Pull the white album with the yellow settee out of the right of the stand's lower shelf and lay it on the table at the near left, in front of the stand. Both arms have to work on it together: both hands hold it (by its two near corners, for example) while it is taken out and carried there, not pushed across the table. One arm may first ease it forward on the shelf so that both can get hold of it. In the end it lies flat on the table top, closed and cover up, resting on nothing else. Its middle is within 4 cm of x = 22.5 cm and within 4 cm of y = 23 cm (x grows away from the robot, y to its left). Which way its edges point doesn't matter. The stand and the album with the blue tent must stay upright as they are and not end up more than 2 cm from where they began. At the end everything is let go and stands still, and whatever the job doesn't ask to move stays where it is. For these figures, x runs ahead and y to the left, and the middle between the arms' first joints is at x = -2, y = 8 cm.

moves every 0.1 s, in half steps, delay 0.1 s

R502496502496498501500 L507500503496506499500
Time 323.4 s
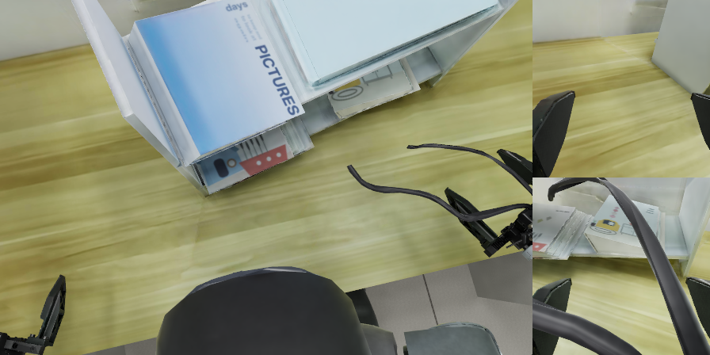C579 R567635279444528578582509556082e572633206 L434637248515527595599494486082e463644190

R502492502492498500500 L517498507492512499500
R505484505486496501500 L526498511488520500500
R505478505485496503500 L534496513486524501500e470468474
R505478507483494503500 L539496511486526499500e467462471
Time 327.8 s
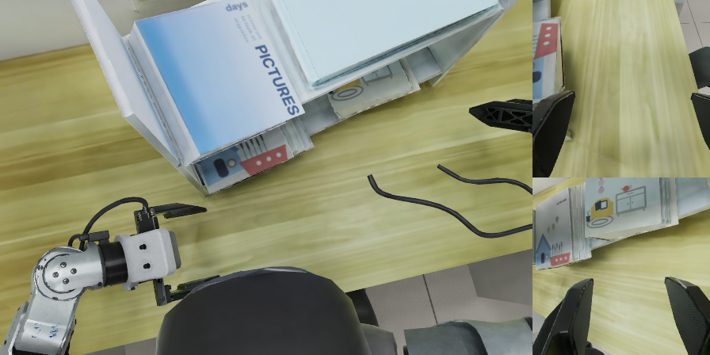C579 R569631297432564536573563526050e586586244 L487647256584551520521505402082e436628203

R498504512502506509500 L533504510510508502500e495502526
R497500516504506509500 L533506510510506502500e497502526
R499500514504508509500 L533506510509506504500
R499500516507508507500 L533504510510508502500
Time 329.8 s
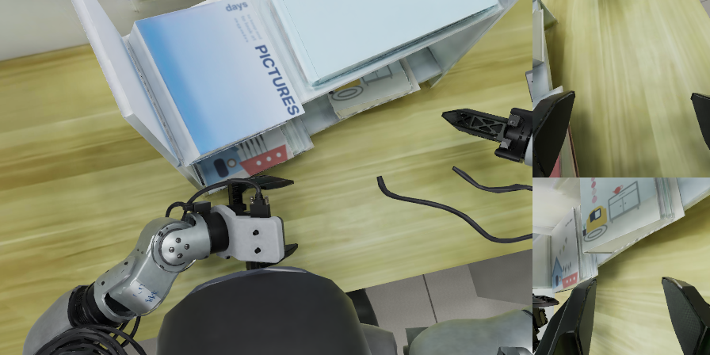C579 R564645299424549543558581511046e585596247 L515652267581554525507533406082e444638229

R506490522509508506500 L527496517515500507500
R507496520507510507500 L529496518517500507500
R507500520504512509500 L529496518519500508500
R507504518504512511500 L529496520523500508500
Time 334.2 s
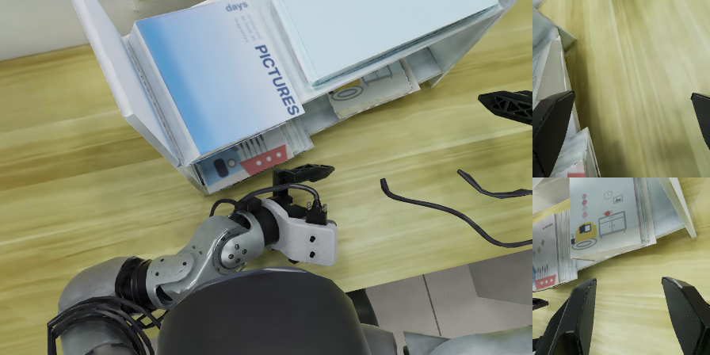C579 R573630301441562552579558522046e587585239 L526652272576554536501554416082e453639240

R538542460487518504500e516524468 L499494504
R525548464487514506500e515528474 L499494504
R509542473490510510500e512530480 L499494504
R493538480492506513500e510532488 L501494504
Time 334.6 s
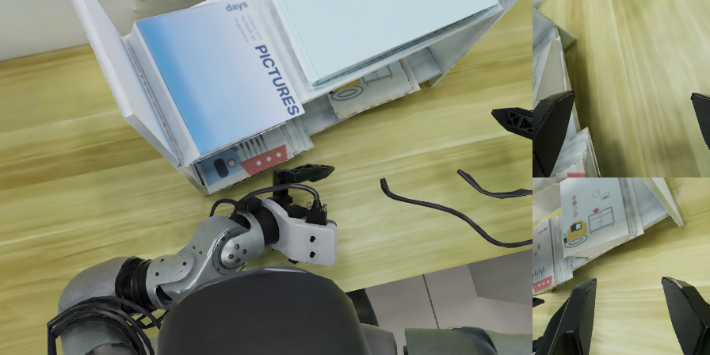C579 R577635296442561554577562514046e590590234 L526652272576554536501554416082e453639240

R488542479490504512500e508532489 L501494504
R479538484492500513500e507534493 L501494504
R472534489493498513500e504534499 L499494504
R469534490493496513500e504532501 L499494504
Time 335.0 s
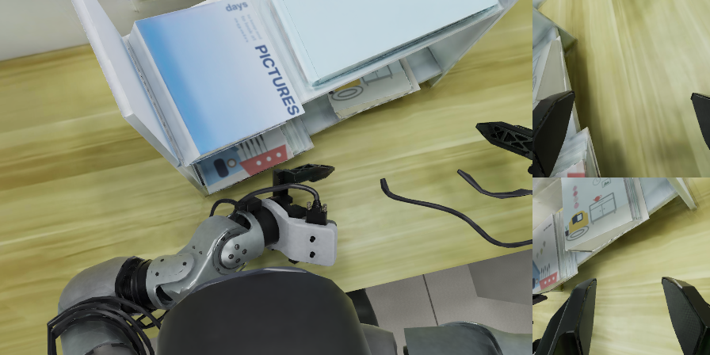C579 R573641294437557552572569511046e591595233 L526652272576554536501554416082e453639240

R467528494493494513500e501528504 L499494504
R468524496494494511500e501526506 L502494502
R472520497496494509500e501520506 L502494502
R476518496497496506500e499516504 L500496502
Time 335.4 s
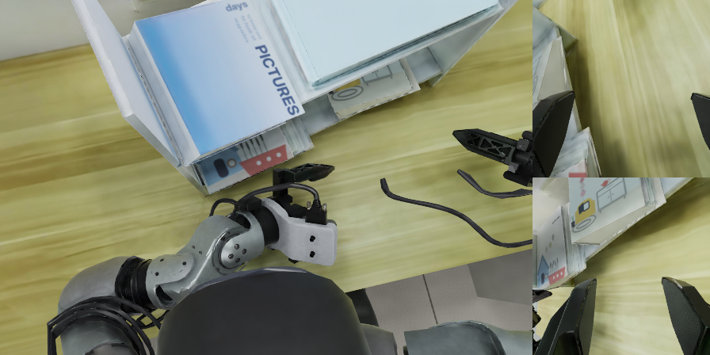C579 R567645292430553548565575511046e591600233 L526652272576554536501555416082e453639240

R480510500499496504500e499512504 L500496502
R487502504e499508504 L500496502
R495496507e499502504 L500496500
R499496506
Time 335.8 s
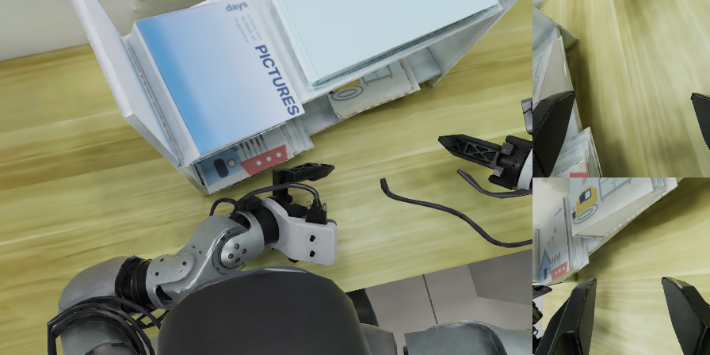C579 R564647292428553546563576512046e591602233 L526652272576554536501555416082e453639240

R501494506 L502496500
R500492508
R500492508
R500492508
R500492508
R500492508
R500490508
R500490508
R500492508
R501492506
R501494506
R501494506
R501494506
R501494506
R501494506
R501494504
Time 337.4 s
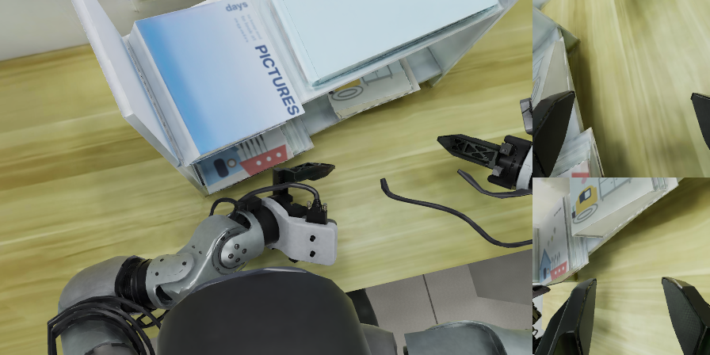C579 R564647292428553546564576512046e591602234 L526651273576554537501555417082e453639240

R502494502
R500494502
hold
hold
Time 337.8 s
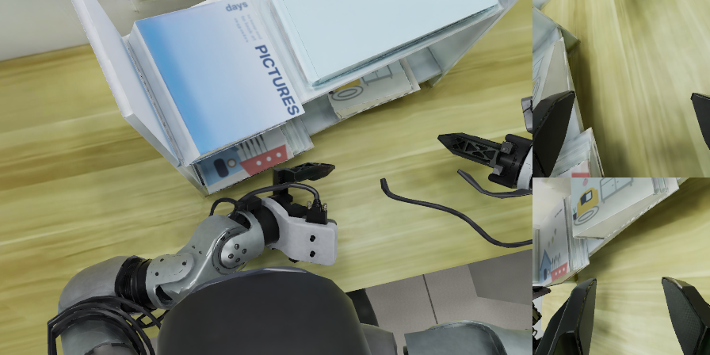C579 R564647292428552546564576512046e591602234 L526651273576554537501555417082e453639240

hold
hold
R499506508499504508500 L503502505510502500500
R495512515499510514500 L509504508518502501500
R494518521500514522500 L513508508526504503500
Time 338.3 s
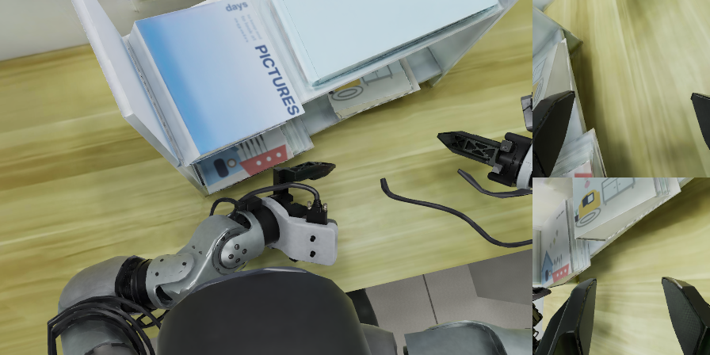C579 R563647294427549548561578512046e591605234 L527651273577551539501559420082e453639240

R494526519498516524500e493564503 L512512510528504505500
R494526523498518524500e489568504 L515510509529506506500
R498524510495510513500 L509510508522504504500
R502520513498510512500 L509510506522504504500
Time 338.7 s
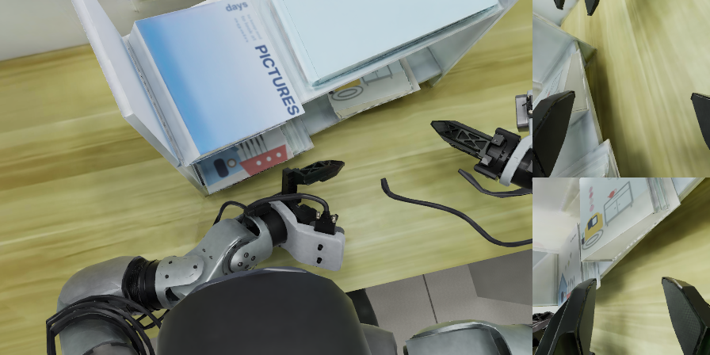C579 R562650298426539555550587506046e590614235 L529652275577546545498571430082e453638240

R497518518501512516500 L511510508524504504500
R490524522499514524500 L512512510528504505500
R493518515499510516500e482542507 L509510506520504504500
R493516515499510516500e480542507 L511508504522504504500
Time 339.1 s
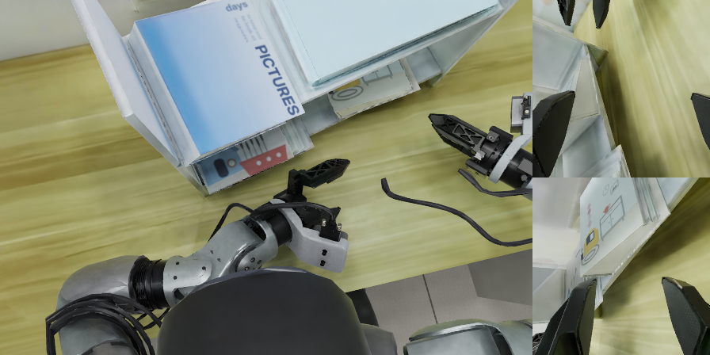C579 R561653302427530562540592503046e588620236 L531653277577541549495580441082e453638241

R493518515499510518500 L513508507524504504500
R492518523501512518500 L513510508528504505500
R493516515499508514500 L509510506520504504500
R492516513499508514500 L509508504520504504500
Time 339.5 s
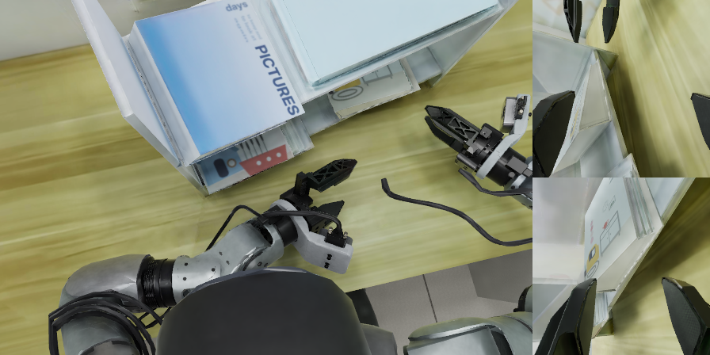C579 R561655305429523566531595500046e585625238 L532654278577536553493587451082e454638242

R489514514501508514500 L511506504520504504500
R487514516501508516500 L511506506522504504500
R487512516501508514500 L509508506520504504500
R490512512500506512500 L507508505516504503500
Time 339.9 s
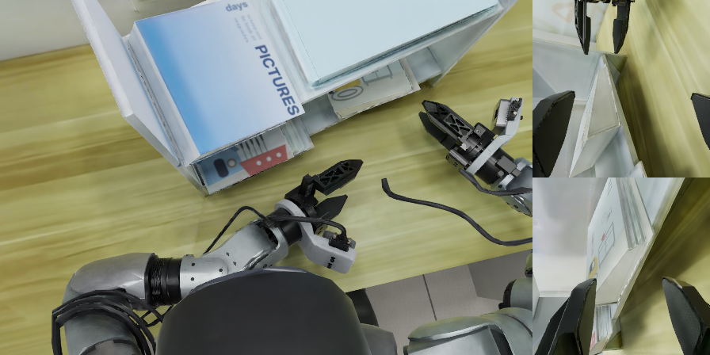C579 R560657307432517571522597499046e582628239 L534654279577531555490592462082e455638242

R488508512502504513500 L507506503514504501500
R486504512502504511500 L507506503514502501500
R482506511500504510500e481520505 L508506501514502503500
R482504509500504510500e481520505 L506506501512502502500
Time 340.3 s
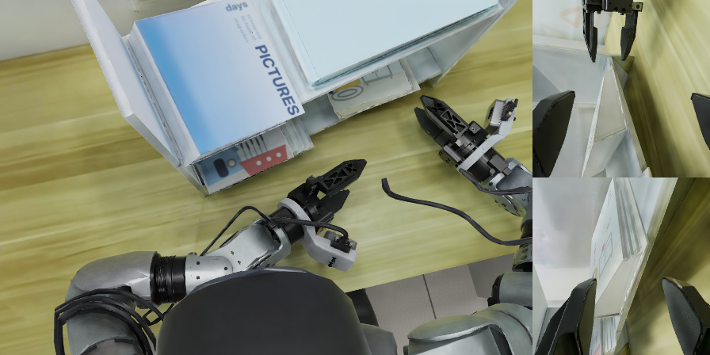C579 R559659310435511575515599498046e580630241 L535655280578527557489595470082e456639243

R486500510500502508500 L504506503512502502500
R488502508501502506500 L504504503512502502500
R484502509501500506500 L506504501512502502500
R482502509500500508500 L506504501510502502500
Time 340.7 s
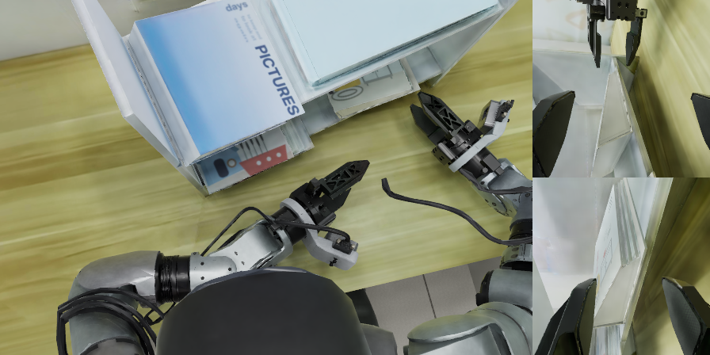C579 R558660311437508577509600498046e578633241 L536655281578523558488597477082e457639243

R486500510 L506506501508502501500
R484502507501500506500 L504506501508502501500
R482500507503502507500 L506504501510504502500
R480500508502502509500 L506504503510504502500
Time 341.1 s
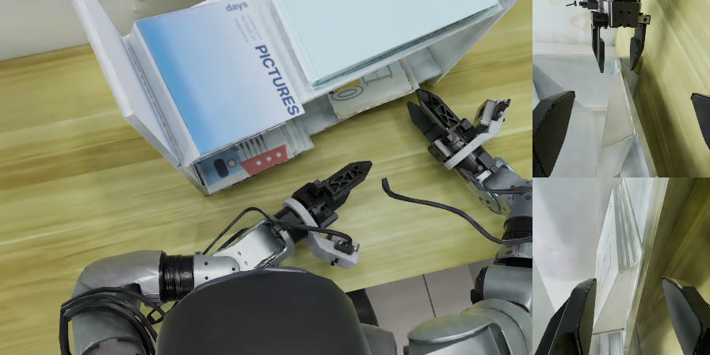C579 R557660312439506579506600497046e576634242 L537656282578521559487598482082e458639243

R482496511502502509500 L506504503510502502500
R484496511502502509500 L506506501510502502500
R484498509503500507500 L504504501508502501500
R487496506 L500506500
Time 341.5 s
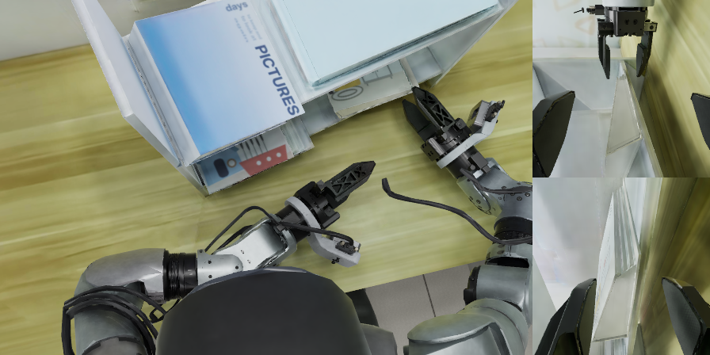C579 R556661314441503581501600497046e575635242 L538656282579518559486598488082e458639244

R487496504
R486496501
R486498501
R486498501
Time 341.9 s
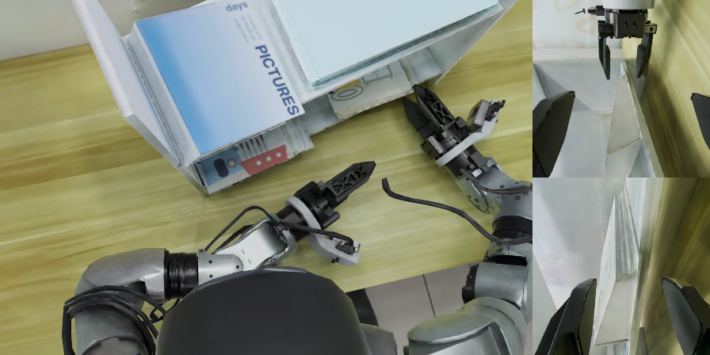C579 R557660314442502581501600498046e575635243 L538656282579518559487598489082e459639244

R486498499
R484498499
R484496501
R486496501
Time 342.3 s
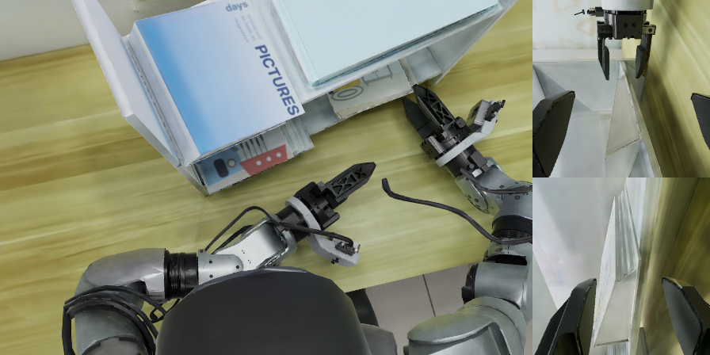C579 R556660314442502581500600498046e575635243 L538656282579518558486598489082e459639244

R486498499
R486498499
R486498499
R486498499
R486496499500496500485
R486494499500496500485
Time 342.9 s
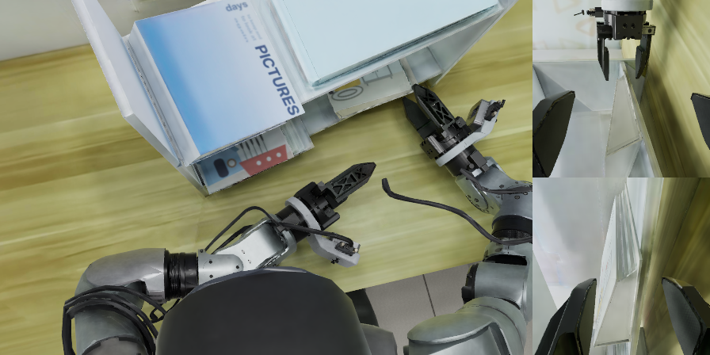C579 R556661314442502581501600498040e575635243 L538656282579518558486598489082e459639244

R486494499502496500491
R486494499502494500500
R486496499502494500500
R486496499
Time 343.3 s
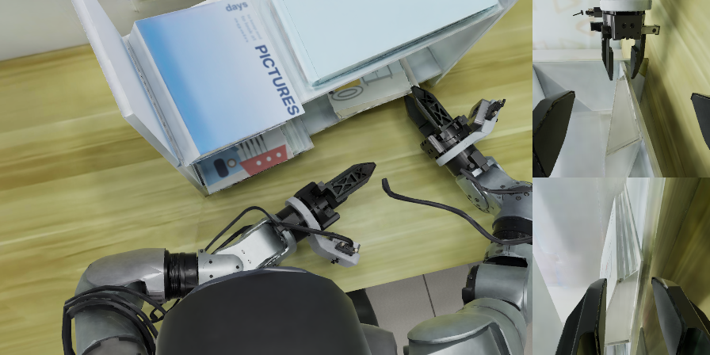C579 R557660314442503582501600498031e575635242 L538656282579518558486598489082e459639244

R486496499
R484498499
R484496499
R484496499
R484496499
R486498499
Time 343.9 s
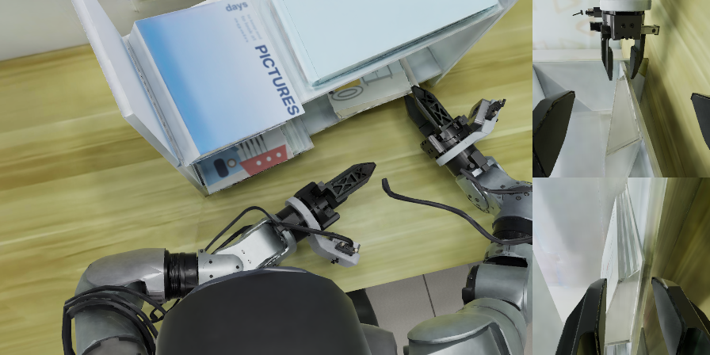C579 R557660314442502582501600498031e575635242 L538656282579518558486598489082e459639244

R486498499
R486498499
R486498499
R484496499
R488498500
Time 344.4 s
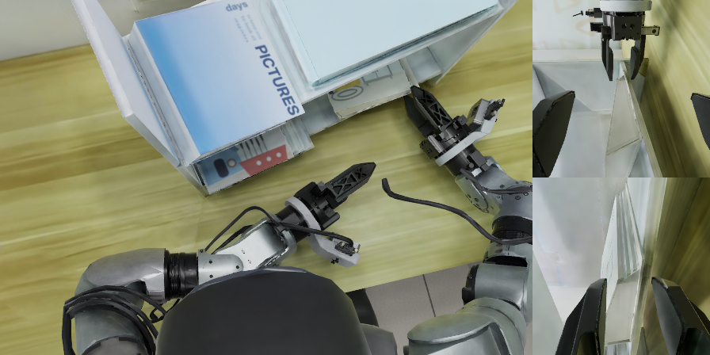C579 R556660314442502581501600498031e575635242 L538656282579518558486598489082e459639244

R490498500
R490498500
R490498500
R486498499
R480496498
R478492500
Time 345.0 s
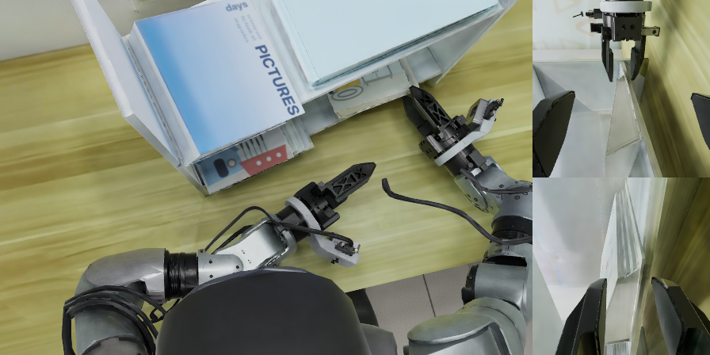C579 R555660314441503581502600497031e575636242 L538656282579518558486598489082e459639244

R484494501502498502469
R489494502502498502469
R492498500502498500481
R492498500502498500481
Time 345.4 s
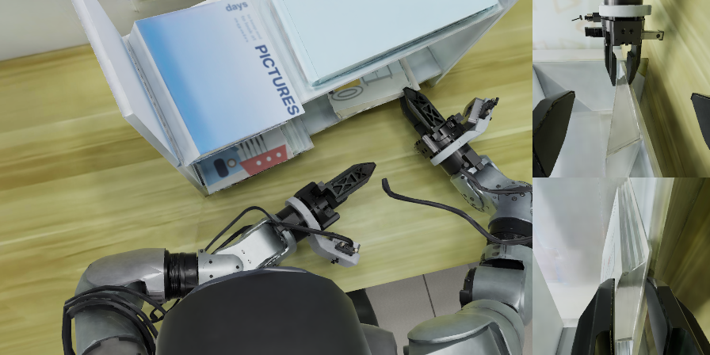C579 R554660314441502580501600498019e574636241 L538656282579518558486598489082e459639244

R492498500502498500481
R492498500
R492498500
R492498500
R492498499
R492498499
R494498499
R494498499
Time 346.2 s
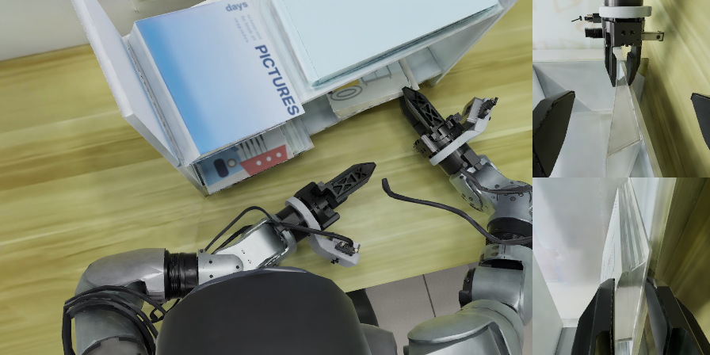C579 R554660314441502580502600498019e574636241 L538656282579518558486598489082e459639244

R496498499
R496498499
R496498499
R496498499
R496498499
R496498499
R496498499
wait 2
R500498492500500502490
R503498484500502502490
R509498475
R513496472502506500490
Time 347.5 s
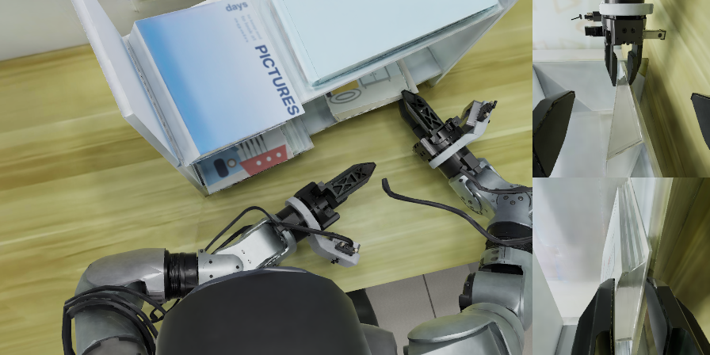C579 R553660312441502580501600498019e574637239 L538656282579518558486598489082e459639244

R516496468500506500490e493514460
R512496480
R512498480500504500490
R517496475500506498490
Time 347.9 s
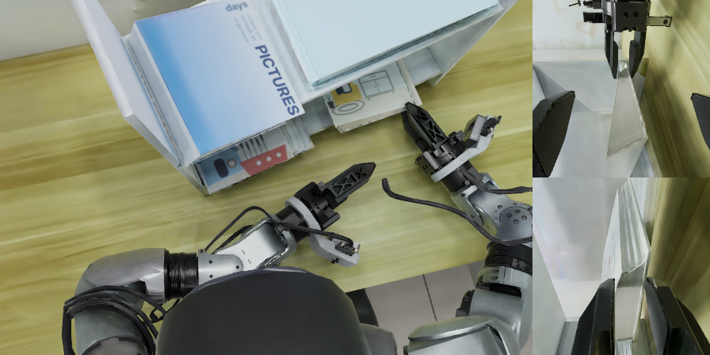C579 R554659308442502582500600498019e573639234 L538656282579518558486598489082e459639244

R518496469502506498490
R514496480
R514496482502504500490
R515496474502506502490
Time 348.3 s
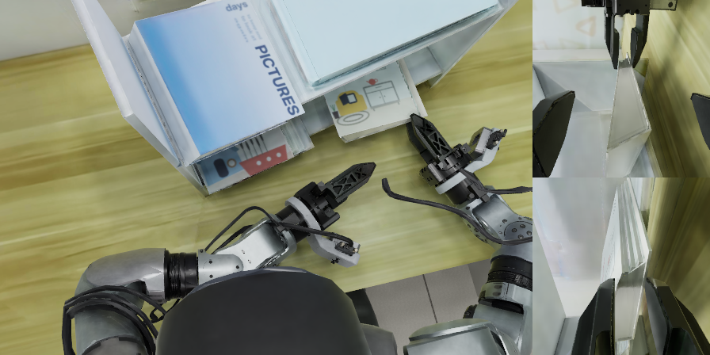C579 R556660304444502583501600498019e573639228 L538656282579518558486598489082e459639244

R518494469502508500490e490508468
R514494478502506500490e488508477
R514496482
R516496481500504498490
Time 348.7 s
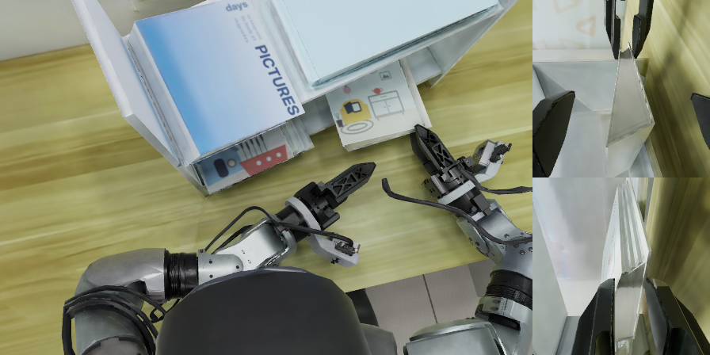C579 R558659300446502584501600498019e572640225 L538656282579518558486598489082e459639244

R513496484500504500516 L500500508
R510496492502504500516 L501500516
R502496500502494502516 L501500525
R499500504500488500505 L503498527
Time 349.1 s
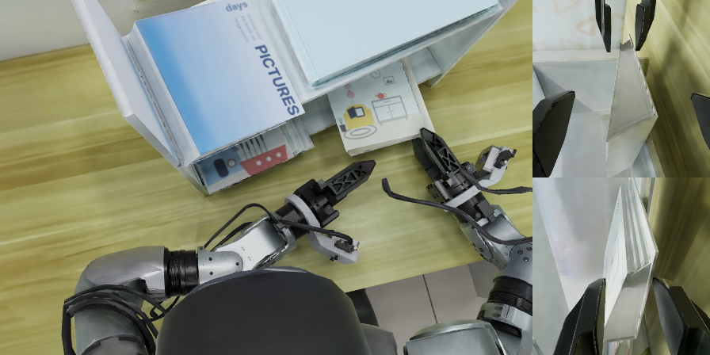C579 R558658298446500584500600500035e573640225 L538657284579518558485598490082e459639245

R495508503496482499500 L503498525
R496510501496484499500 L502498523
R498508500496486499500 L502498521
R498508500496488499505 L503498519
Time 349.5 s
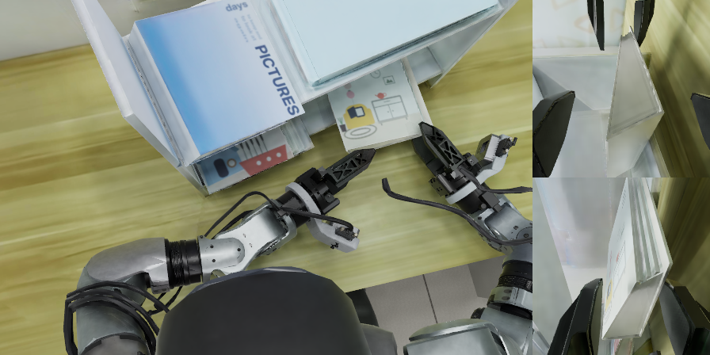C579 R557657300437500578500600501037e575638229 L538657288579518558485598490082e460638246

R498508500496490499505 L503498519
R500510500496490499500 L503496517
R500508500496490497500 L503496515
R502508500496492497500 L501496514
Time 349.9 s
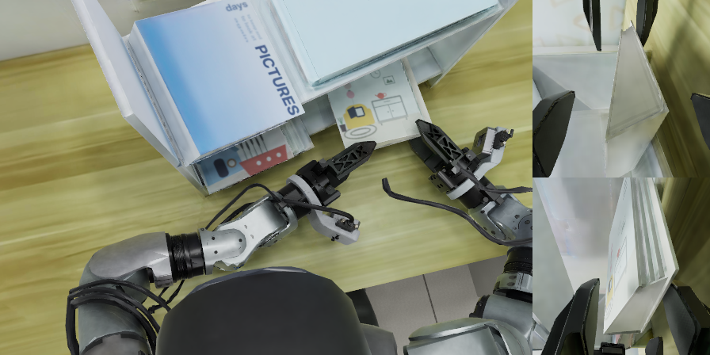C579 R556657301432500573500600500041e577636233 L539657290579518558485598490082e461637247

R500508500496492497500 L501496516
R502508500496492497500 L501496516
R502508500496492497500 L501496514
R502510498496494499500 L502496513
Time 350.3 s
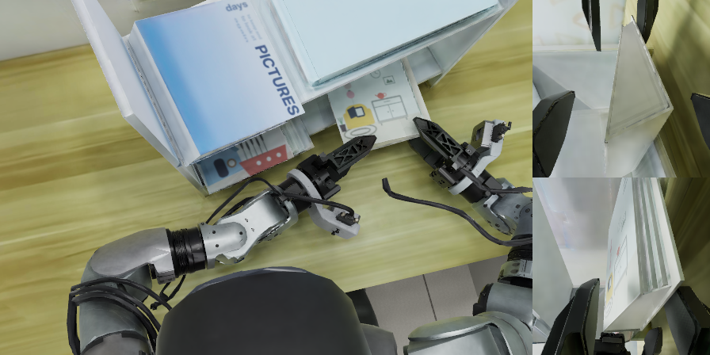C579 R555657301428500569500600500041e578635237 L539657292579518558485598490082e461637248

R502508500496492499500 L502494511
R500508502496488497500 L502494513
R499506504496486497500 L502494513
R500510502494486497500 L502496513
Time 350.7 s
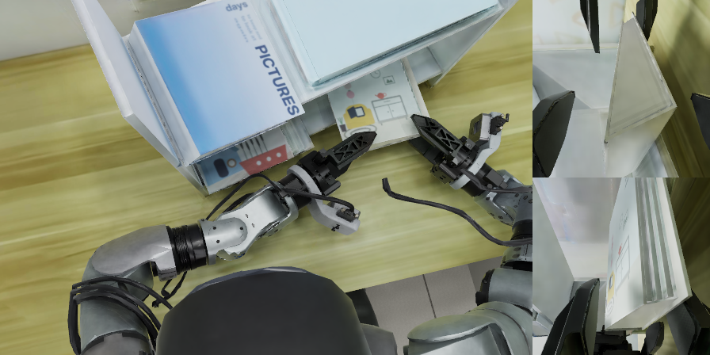C579 R554657302423499563499600500041e578632243 L539657293579518558485598490082e462636248

R500510502494486497500 L502496513
R502510498496490497500 L502494511
R505512497496496497500 L502494509
R507510495 L501494506
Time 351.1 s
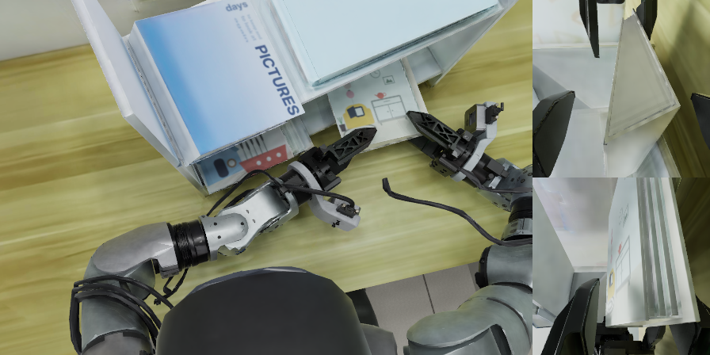C579 R553657303418499558499600499042e577630248 L539657294579518558485598490082e462636249

R508506500 L501494504
R508504500 L501494504
R508504500 L501494504
R506504499 L501494504
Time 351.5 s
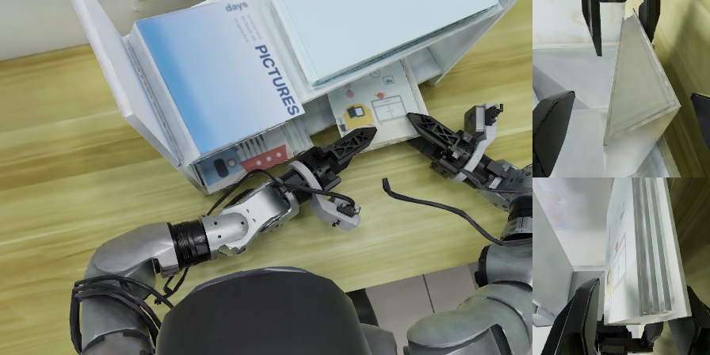C579 R553658302418500558499600499042e577630249 L539657295579518558485598490082e462636249

R506504501 L501494504
R506504501 L501494504
R508504500 L499496504
R508504500 L499498504
R506504501
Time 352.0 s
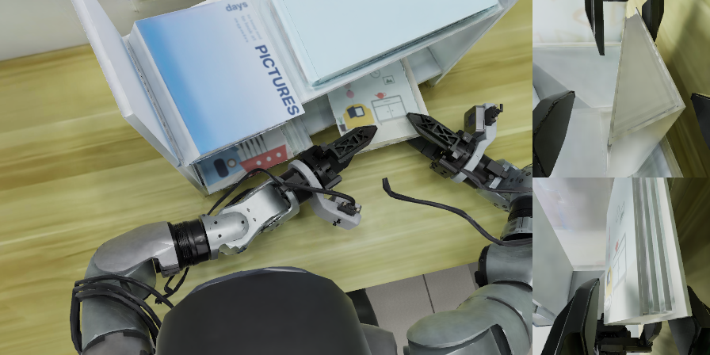C579 R553658302418500557499600499042e577630249 L539657295579518558486598489082e462636249

R506504501
R508504500
R508504500
R506508503 L504506509500500500483
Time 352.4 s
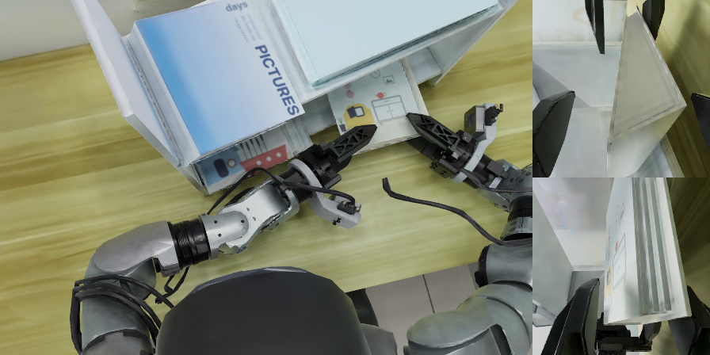C579 R553658302418500557499600499042e577630249 L539657295579518559486598489082e463636249

R503512505 L507512518500500500483
R504514503 L505512515500500500491
R504512499499500496460 L500508508500500500460
R504508499499500496460 L499504504500500500460
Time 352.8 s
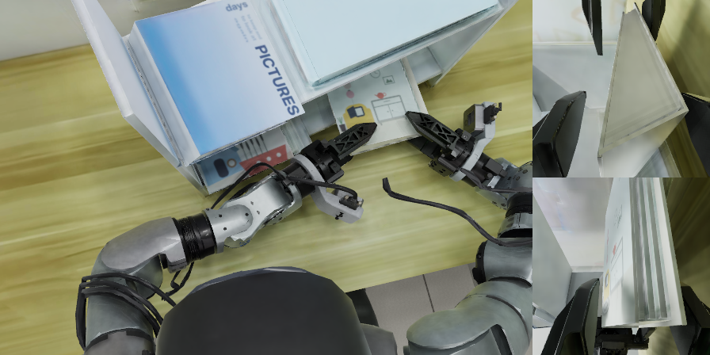C579 R553658303418500558499600499028e576630250 L540658298579517559486598490052e464636250

R504506499498500498472 L500500500500500500460
R504504501498502498480 L500500500500500500460
R504504499498502498480 L500498500500500500460
R504502501498502498480 L500498500500500500460
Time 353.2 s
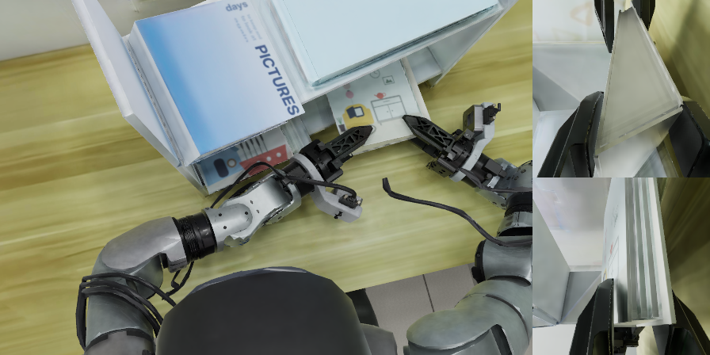C579 R553659303418501557500600499021e576630250 L540659298579518558486598490041e464636250

R504500489504500501490 L502496488504498501490
R506496479508498501490 L502492478508498501490
R505494474510498502490 L503490472510498502490
R503490474512498502490 L502488470514498503490
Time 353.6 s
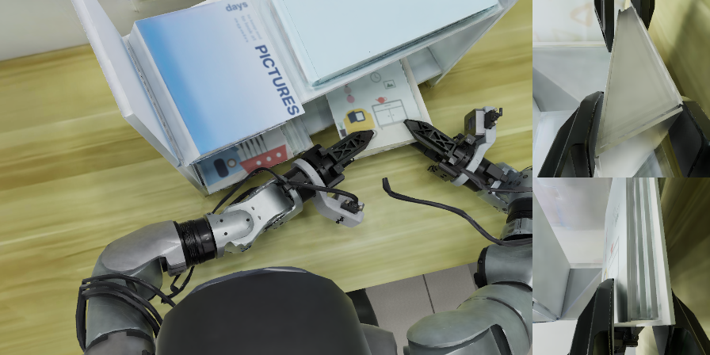C579 R553659300417499556500600501021e577630247 L540659294579518559485598490041e464637249

R501486474516500503490 L499484471518496503490
R499486473517500505490 L498484469519496506490
R499484473519500506490 L498482469521498506490
R499482473519500506490 L498480469522498504490
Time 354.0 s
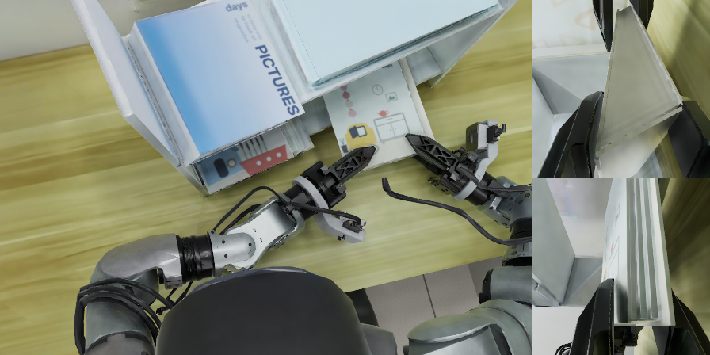C579 R553657295417493555498600509021e579632241 L540657289577516562482598498040e463639246

R502484480515500505490 L501482474516500501490
R498488479513500505490 L495484475514500501490
R495490475513502505490 L493486472516502503490
R494490468515504505490 L490488466518502503490
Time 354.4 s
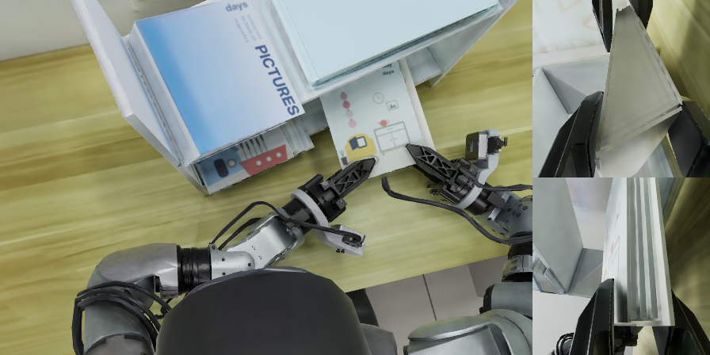C579 R552656291417488554496599515021e579633237 L539656286577513563480598504040e462639245

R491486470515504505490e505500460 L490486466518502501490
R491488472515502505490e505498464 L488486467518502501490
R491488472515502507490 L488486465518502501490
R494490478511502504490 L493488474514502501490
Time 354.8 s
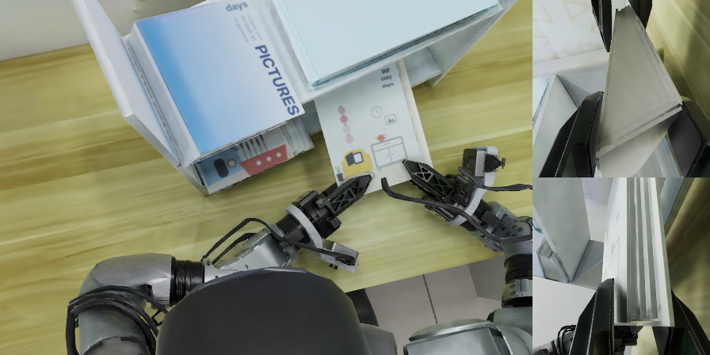C579 R550655285418482554494597524021e579634229 L537655280577509563478597513040e459640243

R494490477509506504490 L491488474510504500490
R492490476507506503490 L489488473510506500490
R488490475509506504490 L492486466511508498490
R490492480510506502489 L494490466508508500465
